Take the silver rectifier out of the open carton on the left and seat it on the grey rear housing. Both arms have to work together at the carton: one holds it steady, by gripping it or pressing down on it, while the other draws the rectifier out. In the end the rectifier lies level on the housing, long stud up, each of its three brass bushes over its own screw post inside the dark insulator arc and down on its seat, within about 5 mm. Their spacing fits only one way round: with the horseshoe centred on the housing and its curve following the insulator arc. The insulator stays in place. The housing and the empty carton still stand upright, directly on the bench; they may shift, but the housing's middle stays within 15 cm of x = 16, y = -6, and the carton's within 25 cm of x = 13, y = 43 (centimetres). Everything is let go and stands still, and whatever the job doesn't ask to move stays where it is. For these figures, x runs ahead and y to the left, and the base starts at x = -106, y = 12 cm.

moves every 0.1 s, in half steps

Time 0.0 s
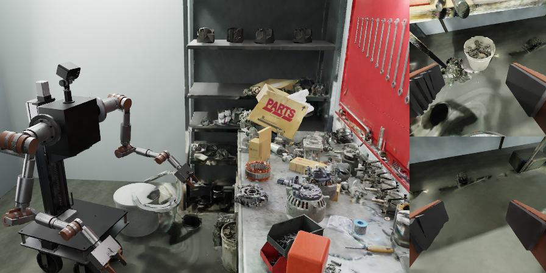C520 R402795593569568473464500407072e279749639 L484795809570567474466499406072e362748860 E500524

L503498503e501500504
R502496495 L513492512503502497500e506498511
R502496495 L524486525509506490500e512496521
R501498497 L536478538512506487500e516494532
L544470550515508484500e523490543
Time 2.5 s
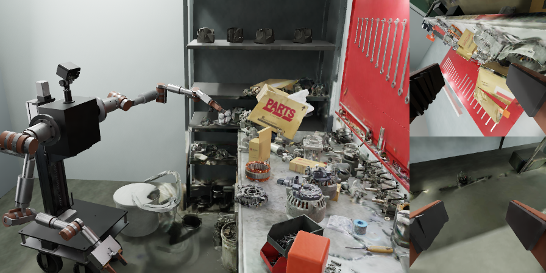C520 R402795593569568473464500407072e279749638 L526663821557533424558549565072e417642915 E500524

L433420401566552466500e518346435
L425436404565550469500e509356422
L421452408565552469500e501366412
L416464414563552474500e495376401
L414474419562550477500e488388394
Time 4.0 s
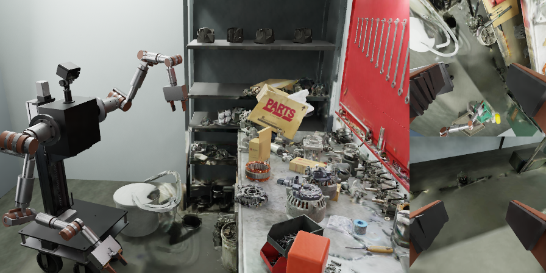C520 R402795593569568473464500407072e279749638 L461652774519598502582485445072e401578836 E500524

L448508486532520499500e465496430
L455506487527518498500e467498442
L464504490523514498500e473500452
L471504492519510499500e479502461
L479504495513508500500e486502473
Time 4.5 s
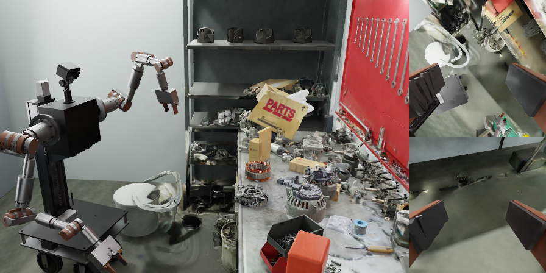C520 R402795593569568473464500407072e279749638 L450653772522595521573498432072e394577822 E500524

L489502498506504500500e491500488
L497498499e496500495
L499500498
hold
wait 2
R513492512501498497500e506500500
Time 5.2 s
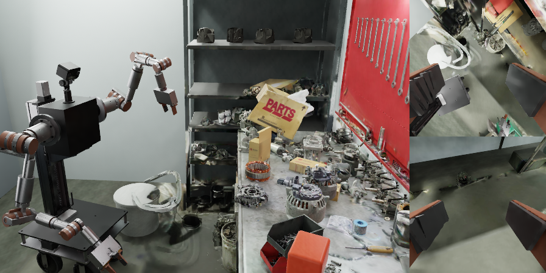C520 R403795594569568474464500407072e280749639 L449653771522595523572500430072e393578820 E500524

R547472546506494493500e526500501
R590440590510486488500e550498502
R626404634512480481500e572494503
R644370672514474475500e591488504
R646338704515466473500e607480505
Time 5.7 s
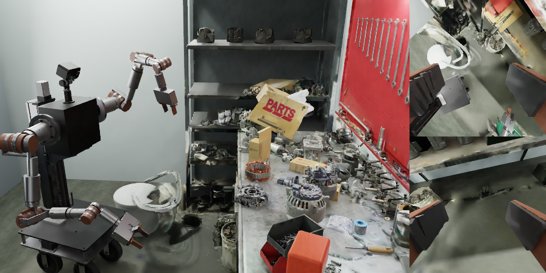C520 R431771627582558494482515403072e296746639 L449653771522595523572500430072e393578820 E500524

R631310726515462471500e617470503
R603288743512460470500e621460503
R566282749506458472500e623448503
R531284747500454472500e624436500
R495298735496454474500e618428500
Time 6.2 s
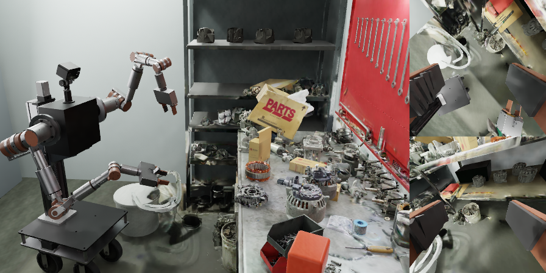C520 R450717693588535533526522406072e327734640 L449653771522595523572500430072e393578820 E500524

R462328711493458477500e605422501
R441352685489464476500e594418501
R432386654486468480500e581420499
R430418627485472484500e568426500
R439444593486480486500e553436499
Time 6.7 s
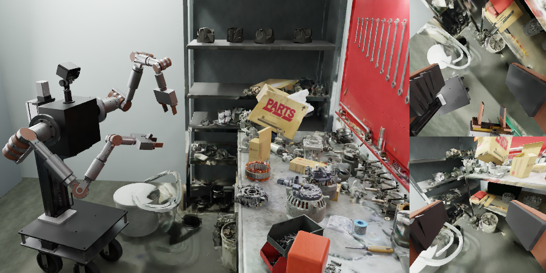C520 R433686737579526556556506418073e349715640 L449653771522595523572500431072e393578821 E500524

R453464563488486490500e536452499
R472480534492492495500e522470500
R492492512e506490500
hold
hold
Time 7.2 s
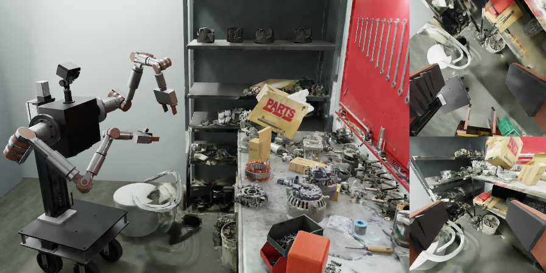C520 R428683744577526559561500421072e354709640 L449653771522595523572500431072e393578820 E500524

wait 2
B505500500
B510499500
B515499501
B518498501
B519498501
B519498502
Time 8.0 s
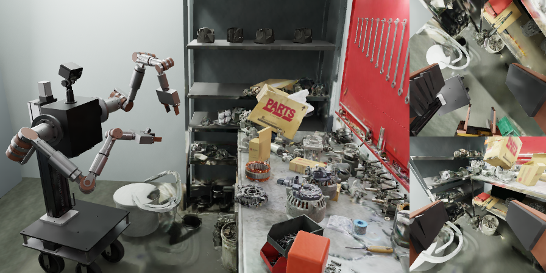C520 R432683742577526559561500421072e358709638 L453653770522595523572500431072e397578819 E500524

B519498502
B519498502
B519497502
B519497502
B519497502
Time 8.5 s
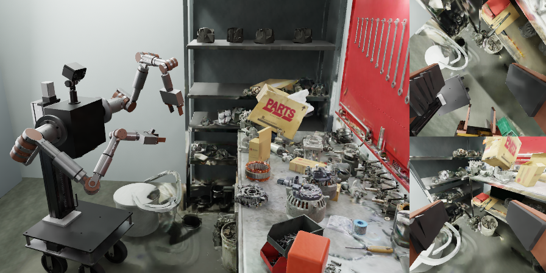C520 R438683740576526559561500421073e365709636 L459653768522595523572500431072e402578817 E500524

B519497502
B519498502
B519498502
B520498502
B520497502
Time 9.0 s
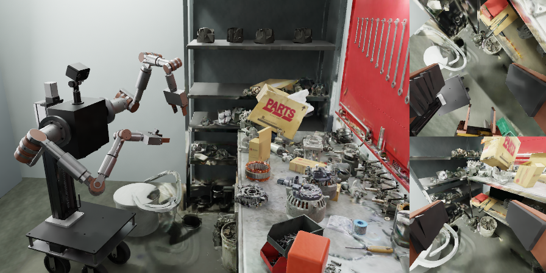C520 R444683738576526559562500421073e371709634 L465653766522595523573500431072e408578815 E500524

B520497502
B519497502
B519497502
B519497502
B519498502
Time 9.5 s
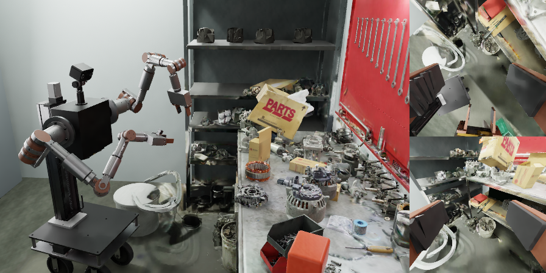C520 R450683736576526560562500421073e377709631 L471653764522595523573500432072e414578812 E500524

B519498502
B519498502
B519497502
B519497502
B519497502
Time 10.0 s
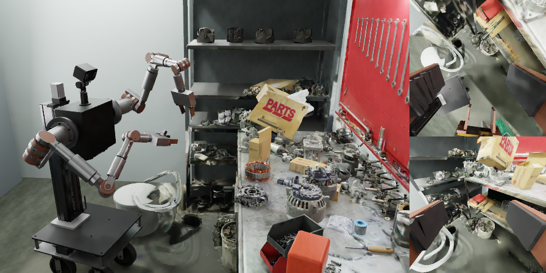C520 R456683734576526560562500422073e384709629 L477653762522595523573500432072e419578810 E500524

B520497502
B520498502
B520498502
B519498502
B519497502
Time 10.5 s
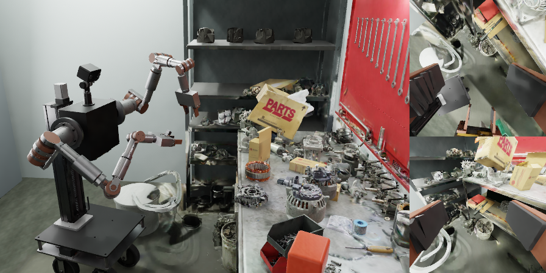C520 R462683732575526560563500422073e390709627 L483653760521595523573500432072e425578808 E500524

B519497502
B519497502
B519497502
B519497502
B519498502
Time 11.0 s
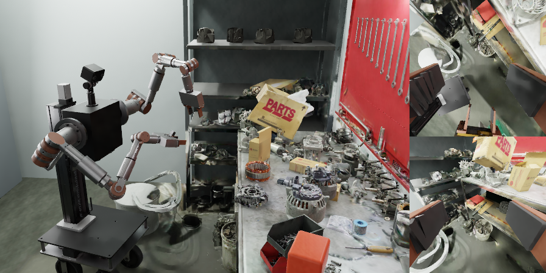C520 R468683730575526561563500422073e397709624 L488653758521595523574500433072e430578806 E500524

B519498502
B519498502
B519497502
B519497502
B519497502
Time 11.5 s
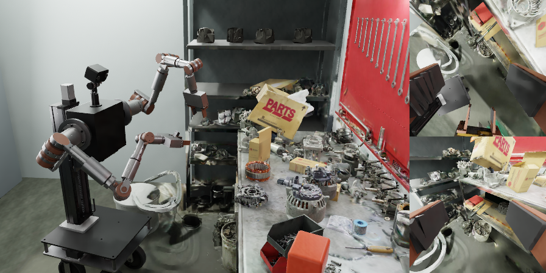C520 R474683728575526561563500423073e403709622 L494653756521595523574500433072e436578804 E500524

B520497502
B520498502
B520498502
B519498502
B519497502
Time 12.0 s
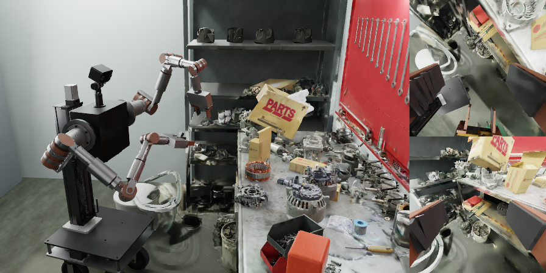C520 R480683726574526561564500423073e410709620 L500653755521595523574500433072e442578802 E500524

B519497502
B519497502
B519497502
B519498502
B519498502
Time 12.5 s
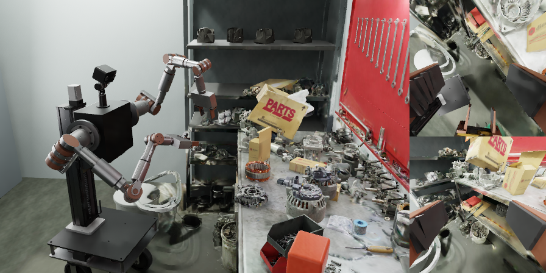C520 R486683724574526562564500423073e416709618 L506653753521595523575500434072e447578800 E500524

B519498502
B519497502
B519497502
B519497502
B519497502
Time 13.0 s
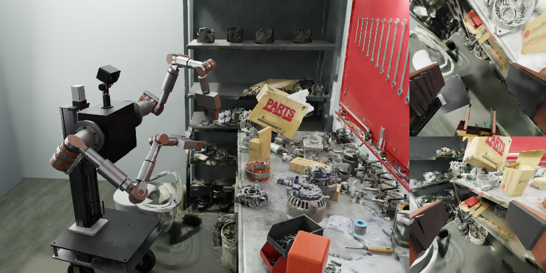C520 R492683722574526562564500424073e422709616 L512653751521595524575500434072e453578798 E500524

B519498502
B519498502
B520498502
B520497502
B520497502
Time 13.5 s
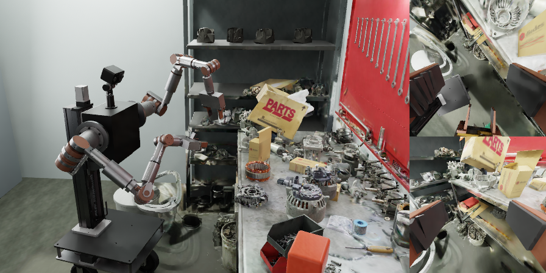C520 R498683721574526562565500424073e429709614 L517653750521595524575500434072e459578796 E500524

B519497503
B519497502
B519498502
B519498502
B519498502
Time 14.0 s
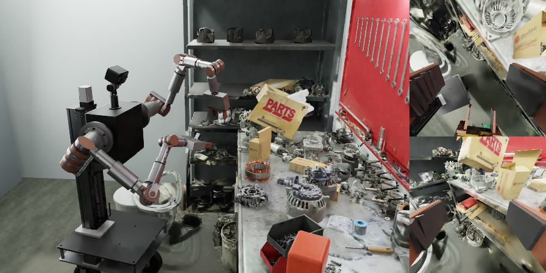C520 R504683719573526563565500424073e436709611 L523653748521595524576500435072e464578794 E500524

B519497502
B519497502
B519497502
B519497502
B519498502
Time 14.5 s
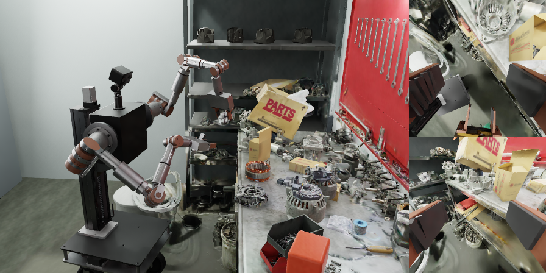C520 R510683717573526563565500424073e442709609 L529653746521595524576500435072e470578792 E500524

B519498502
B519498502
B520498502
B520497502
B520497502
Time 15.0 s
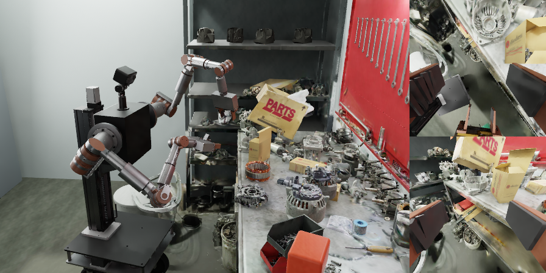C520 R516683715573526564566500425073e449709607 L535653745520595524576500435072e476578790 E500524

B519497502
B519497502
B519498502
B519498502
B519498502
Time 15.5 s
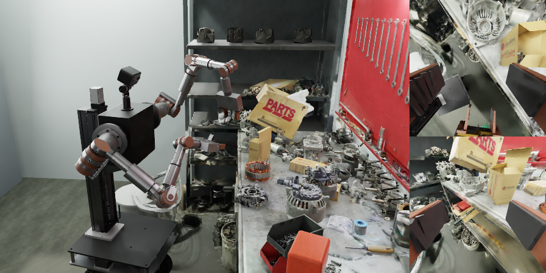C520 R522683714572526564566500425073e455709605 L541653743520595524577500436072e481578788 E500524

B519498502
B519498502
B519497502
B519497502
B519497502
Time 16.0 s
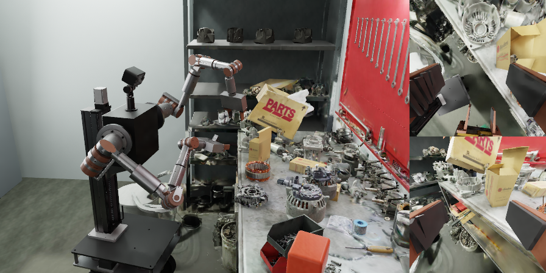C520 R528683712572526564567500425073e462709603 L547653741520595524577500436072e487578786 E500524

B519498502
B519498502
B519498502
B519498502
B519498502
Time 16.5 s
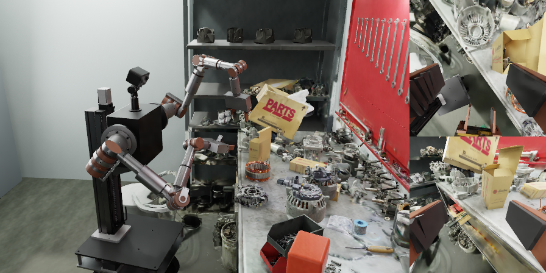C520 R534683710572526564567500426073e468709601 L553653740520595524577500436072e493578784 E500524

B519498502
B520498503
B520498503
B520498502
B519498502
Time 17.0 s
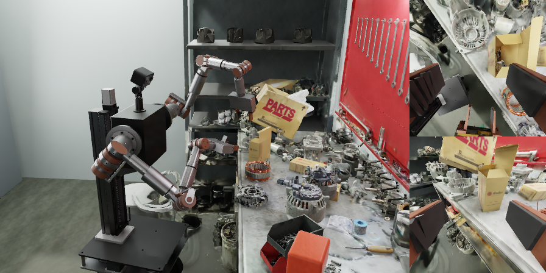C520 R540683709571526565567500426073e475709600 L559653738520595524577500437072e498578783 E500524

B519498502
B519498502
B519498502
B519498502
B519498502
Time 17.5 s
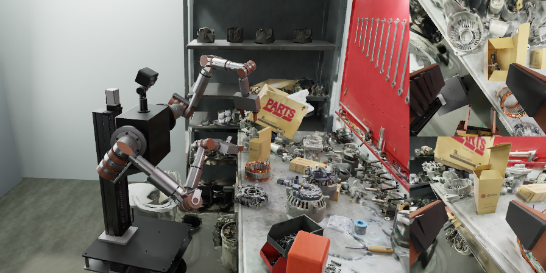C520 R546683707571526565568500426073e481709598 L565653737520595524578500437072e504578781 E500524

B519498502
B519498502
B519498502
B519498502
B519498502
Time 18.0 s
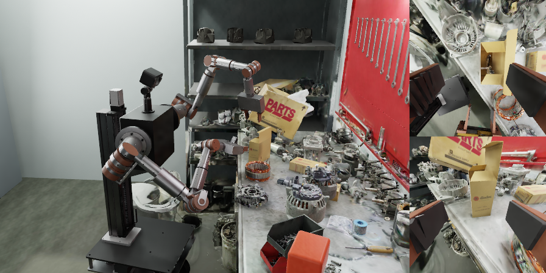C520 R552683706571526566568500427073e488709596 L570653735520595525578500437072e510578779 E500524

B519498502
B519498502
B520498502
B520498502
B520498502
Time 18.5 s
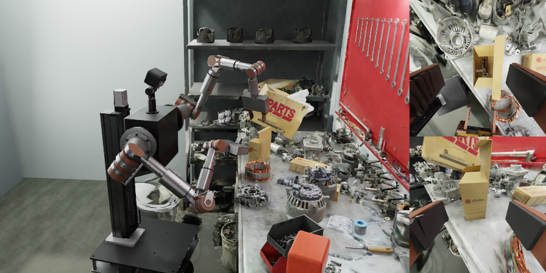C520 R558683704571526566568500427073e494709594 L576653734520595525578500438072e515578777 E500524

B519498502
B514499502
B509499501
hold
hold
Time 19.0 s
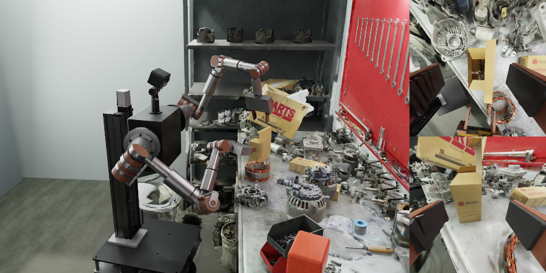C520 R562683703570526566568500427073e498709593 L580653733520595525578500438072e519578776 E500524

hold
hold
R504518515e492512510
R508556545e478530533
R506564552e475532538
R499534527e487516520
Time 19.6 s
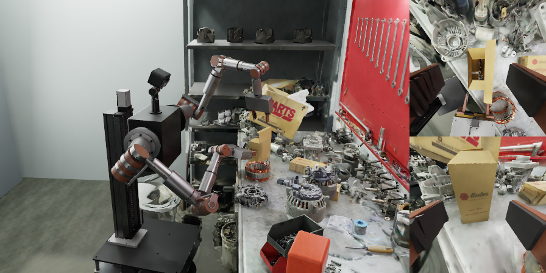C520 R563692711570526566568500427072e495713598 L580653733520595525578500438072e519578776 E500524

R499508504
hold
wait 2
R503498505e500500506
R510496514e502496516
R510496516e504492515
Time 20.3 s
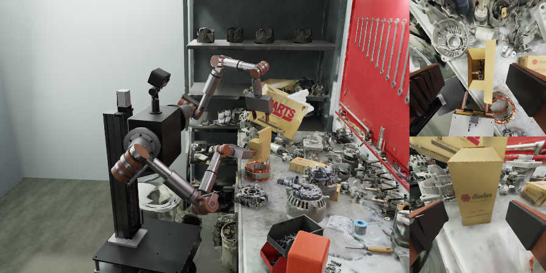C520 R564692713570526566569500427073e495713600 L580653733520595525579500438072e519578776 E500524

R506496509e504496507
hold
hold
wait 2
R506502509 L492506502495500503500
R515502519 L485512506490500509500
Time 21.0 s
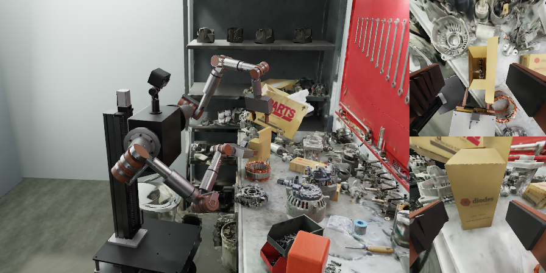C520 R566692715570526566568500427073e496712602 L579655733517596523578500438072e520577778 E500524

R512500515 L489510505491500506500
R513500501 L488510503489500507500
R516500492 L483516505488500509500
R516500498500488500500 L481518507486500510500
R515500509500476500500 L481516507487500512500
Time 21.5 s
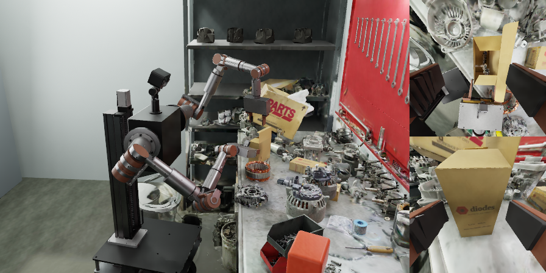C520 R569691717565526571574500432073e498709601 L575659735509599512579500438072e522577787 E500524

R515502510500482500500 L485512506490500509500
R514500515500492500500 L491510504491500506500
R511500518500496500500 L493508504493500506500
R508500516500496500500 L492506502495500503500
R505500511 L494504502
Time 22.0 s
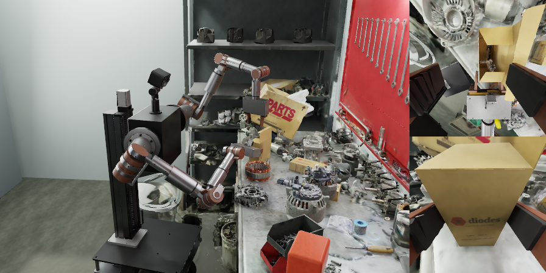C520 R573692720560526576578500438073e502704598 L572661736504600505578500438072e525577794 E500524

R503500503500498500490 L495508503497500503500
R501500502500498500490 L494512502495500503500
R500500500500500500495 L494510502495500503500
R500500500500500500495 L495508503497500503500
R500500500500500500495 L496510501
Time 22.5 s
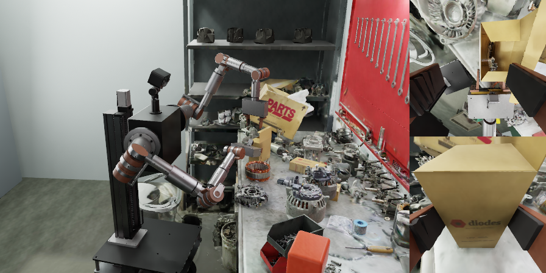C520 R573692721559526576579500439068e502704599 L571664736502600501578500438072e526578798 E500524

R500500500500500500505 L498510501499500502500
L498508501
L500508500
L500508500
L498506501
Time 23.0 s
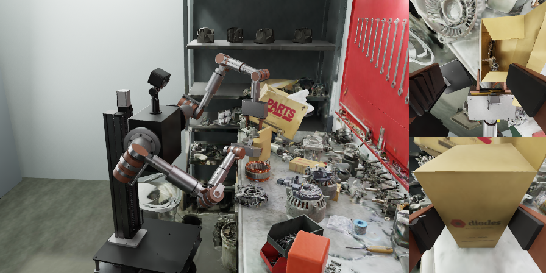C520 R573692721559526576579500439068e502704599 L571665736501600501578500438072e527578798 E500524

L498504501
L500504500
L502506499
L500506500
L500504500
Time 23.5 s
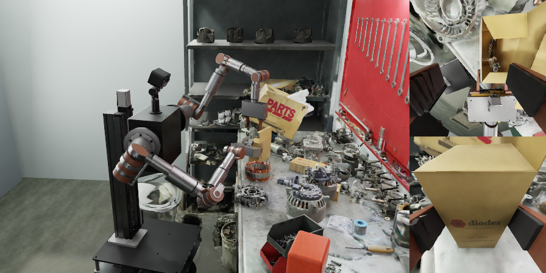C520 R573692721559526576579500439068e502704599 L570667736501600500578500438072e527578798 E500524

L500504500
L501506502
L501506502
L500504500
L500504500
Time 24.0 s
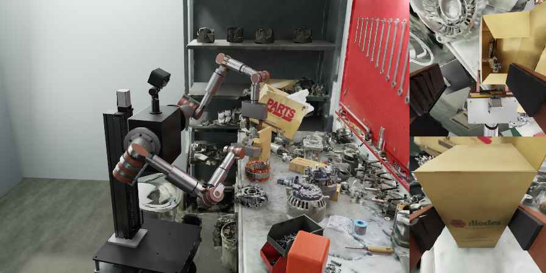C520 R573692721559526576579500439068e502704599 L570668736501600500578500438072e527578798 E500524

L500504500
L500504500
hold
hold
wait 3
L509502496
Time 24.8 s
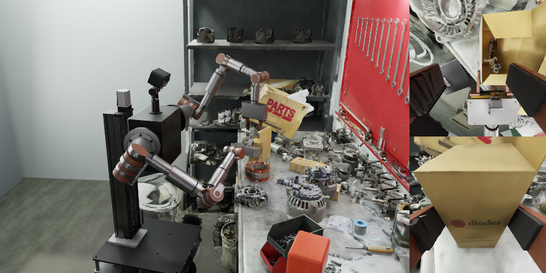C520 R573692721559526576579500439068e502704599 L571669736501600500578500438072e528579798 E500524

L520502490
L524500488
L523496484
L521498484
L521500484
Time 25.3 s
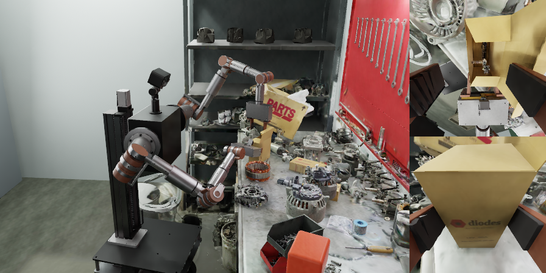C520 R573692721559526576579500439068e502704599 L577668732501600500578499438072e531581793 E500524

L521502484
L521504484
L519506485
L521508484
L519512485
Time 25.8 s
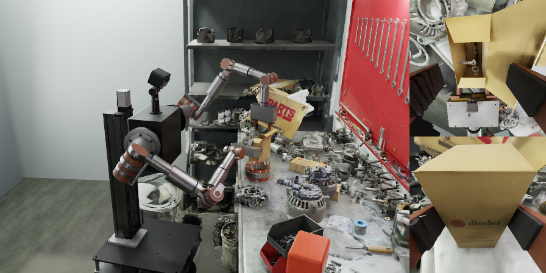C520 R573692721559526576579500439068e502704599 L582670728501600500578499438072e534584788 E500524

L517514485
L517516487
L518518489
L515518488
L513520488
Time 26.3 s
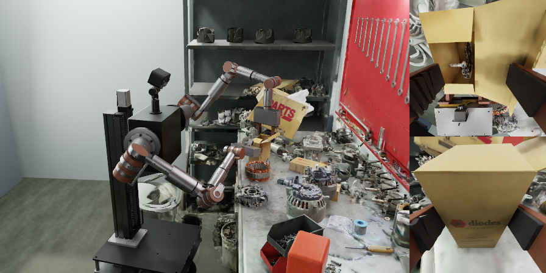C520 R573692721559526576579500439068e502704599 L587674725501600500578500438072e538588785 E500524

L501508504491498506464
L488496516483494513464
L484498519479496516470
L484502519479500516482
L484504519479500516480
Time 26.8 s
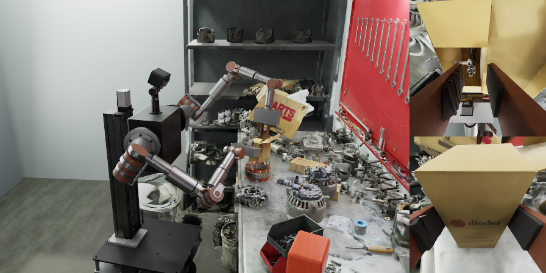C520 R573692721559526576579500439068e502704599 L584675728488598485580500440019e543591797 E500524

L486504518477500516483
L487510512483500513487
L487516506488500509492
L491520498493500504500
L495522495
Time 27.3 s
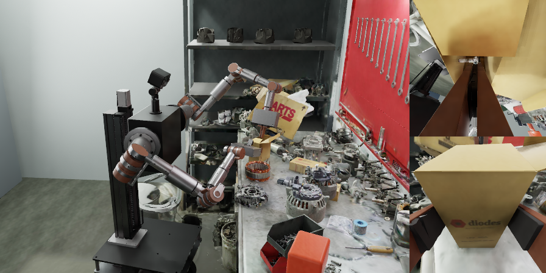C520 R573692721559526576579500439068e502704599 L581679730481594473580499440000e546595808 E500524

L492522494
L494524493
L494524493
L494524493
L491508490
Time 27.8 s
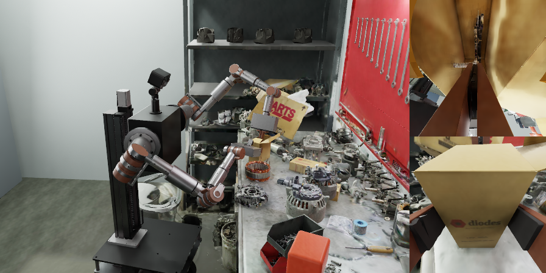C520 R573692721559526576579500439068e502704599 L579685728480594473580499440000e548596808 E500524

L488494485
L487486483
L490482486
L491480488
L490482486
